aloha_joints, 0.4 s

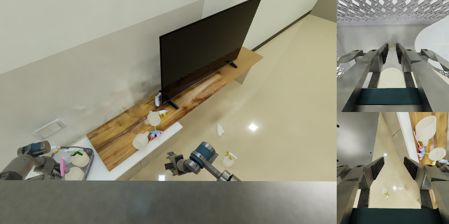R joints 115 -91 -139 -74 12 69 -59, 345 -10 159, 34 21 -92, 89 25 38, 53. L joints -104 -79 70 -38 -1 53 -63, 322 667 3, 1 9 -100, 100 -8 0, 21. Torso joints 12. Base. Camera 53 0 1041, 59 0 -81, 0 -100 0
[-1.818, -1.372, 1.225, -0.666, -0.022, 0.929, -1.096, 0.22, 2.006, -1.590, -2.421, -1.291, 0.204, 1.204, -1.030, 0.56, 0.012, 0.000, 0.000, 0.000]

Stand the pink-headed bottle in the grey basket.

[-1.805, -1.395, 1.203, -0.717, -0.055, 0.980, -1.064, 0.21, 2.006, -1.590, -2.421, -1.291, 0.204, 1.204, -1.030, 0.58, 0.012, 0.000, 0.000, 0.000]
